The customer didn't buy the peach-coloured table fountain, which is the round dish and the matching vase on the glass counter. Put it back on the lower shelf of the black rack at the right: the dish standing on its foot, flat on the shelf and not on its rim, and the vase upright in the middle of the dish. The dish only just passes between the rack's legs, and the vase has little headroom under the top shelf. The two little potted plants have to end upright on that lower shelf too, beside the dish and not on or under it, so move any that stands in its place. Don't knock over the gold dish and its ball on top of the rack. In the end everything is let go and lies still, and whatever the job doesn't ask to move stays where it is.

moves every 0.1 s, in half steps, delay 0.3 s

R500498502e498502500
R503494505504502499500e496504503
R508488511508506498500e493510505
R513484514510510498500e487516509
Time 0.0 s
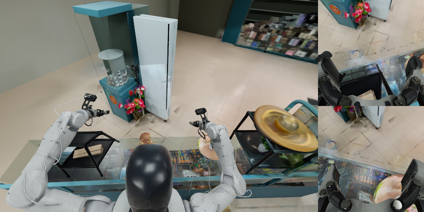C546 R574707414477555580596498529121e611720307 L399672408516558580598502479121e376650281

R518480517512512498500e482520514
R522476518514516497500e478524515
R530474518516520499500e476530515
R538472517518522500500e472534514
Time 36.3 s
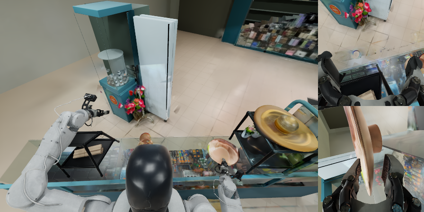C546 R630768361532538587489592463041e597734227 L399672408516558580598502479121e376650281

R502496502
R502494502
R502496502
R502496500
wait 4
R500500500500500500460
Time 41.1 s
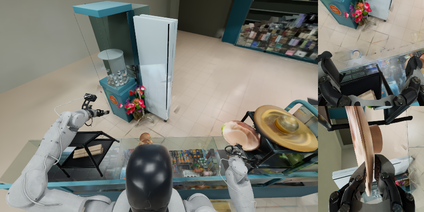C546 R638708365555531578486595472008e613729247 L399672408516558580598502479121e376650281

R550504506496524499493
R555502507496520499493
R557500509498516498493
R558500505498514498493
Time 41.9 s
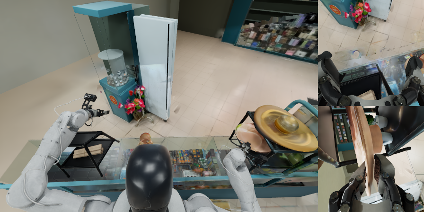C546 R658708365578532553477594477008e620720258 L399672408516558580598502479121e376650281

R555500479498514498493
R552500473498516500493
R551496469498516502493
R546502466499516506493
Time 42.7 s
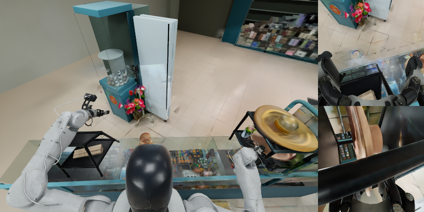C546 R679709357586536536468593482008e621719259 L399672408516558580598502479121e376650281

R500564500
R498560500
R498556500
R500538498
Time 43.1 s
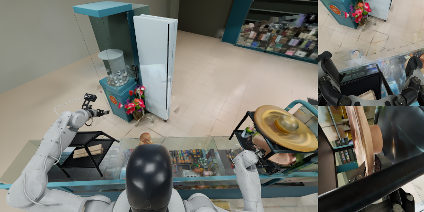C546 R682717355586537534466593485008e620721257 L399672408516558580598502479121e376650281

R500532498496500501493
R502530498
R500532500
R502526500
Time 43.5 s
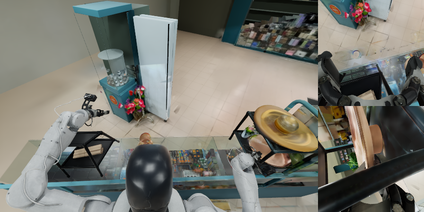C546 R681727355586538534466593484008e619722255 L399672408516558580598502479121e376650281

R502520500
R502518498496500501493
R502518498
R500520498
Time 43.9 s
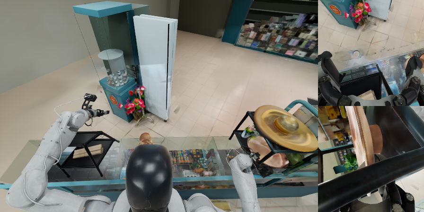C546 R681732355586538534465592484008e619722255 L399672408516558580598502479121e376650281

R500520498
R502512498e504490499
R502506498e504490501
hold
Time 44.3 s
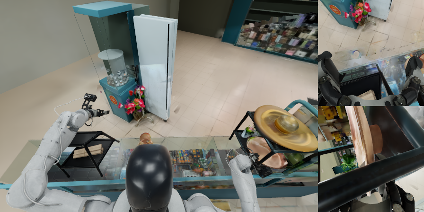C546 R681735355586539534464592484008e619722254 L399672408516558580598502479121e376650281

hold
hold
R502502500498500500519
R502500500498500500519
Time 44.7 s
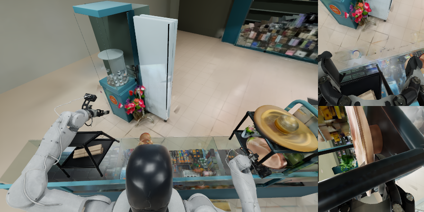C546 R681736355586539534464592483008e619721254 L399672408516558580598502479121e376650281

R500504498498500500514
R500510498
R500510498
R500508498
R500504498
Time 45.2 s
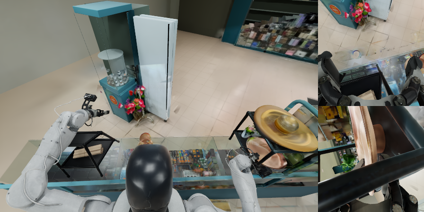C546 R681734356586538534465592483025e619721254 L399672408516558580598502479121e376650281

R489498494
R476490491
R461480487
R454478483
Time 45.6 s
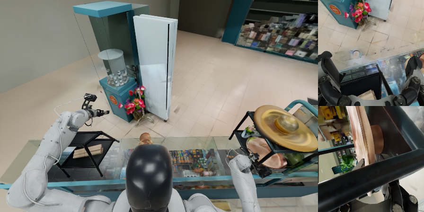C546 R681735355586539533465592483025e619722254 L399672408516558580598502479121e376650281

R447470482500496500500
R445464480500492500500
R439446480502478500500
R434434477502466500500
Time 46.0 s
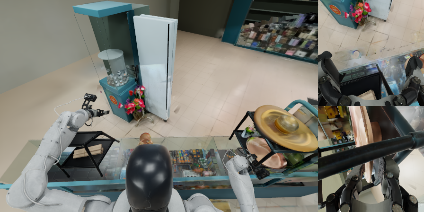C546 R673732352586540533464592482025e617724251 L399672408516558580598502479121e376650281

R437426472502464500500
R437426472502464500500
R466452482504480499500
R494480491
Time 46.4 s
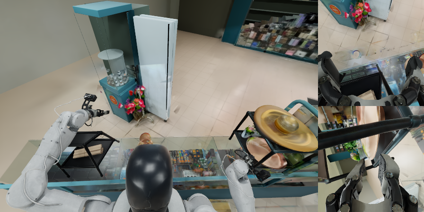C546 R660721348577541548468591475025e612728244 L399672408516558580598502479121e376650281

hold
hold
hold
R497502505e500500502
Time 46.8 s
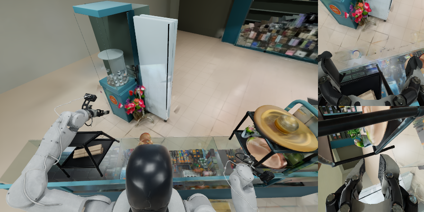C546 R654714345571540558471592472025e609730239 L399672408516558580598502479121e376650281

R487516515501496506500e499506506
R473536530501490516500e498512511
R458552543503486524500e499518516
R444564556504482530500e496522521
R424572566505476534500e495526525
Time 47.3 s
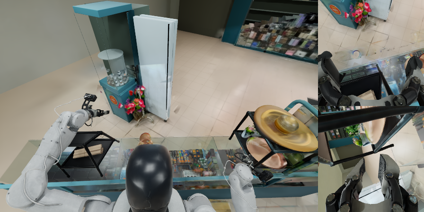C546 R652717347568542560469591472025e609731240 L399672408516558580598502479121e376650281

R407574574506474540500e494530532
R387576578507470545500e493532538
R367570582506468548500e492532542
R349562579506466550500e494532550
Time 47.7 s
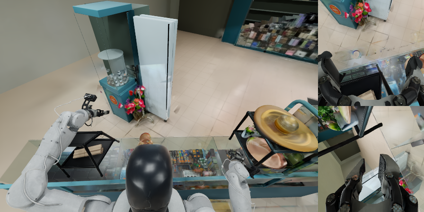C546 R638730359547554570454583468025e608736245 L399672408516558580598502479121e376650281

R334548576506464550500e492530553
R322538568504464552500e491528557
R314524560502462553500e492526561
R310512548502462551500e490522563
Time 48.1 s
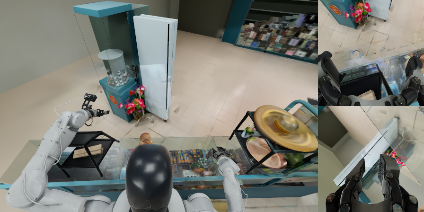C546 R613743374514560579438567460025e607742252 L399672408516558580598502479121e376650281

R312500538500464549500e491518565
R317492522497464547500e489514566
R325486513497466544500e490510563
R335484502494468540500e490506563
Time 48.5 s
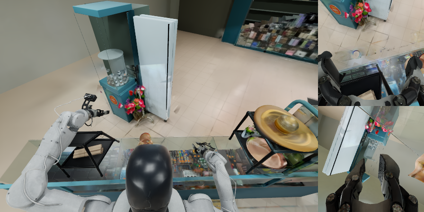C546 R569748387464553576430539440025e605747265 L399672408516558580598502479121e376650281

R347482492491470535500e490502561
R363482487490472531500e491498559
R378484484491474526500e493494555
R396488482490478522500e493492548
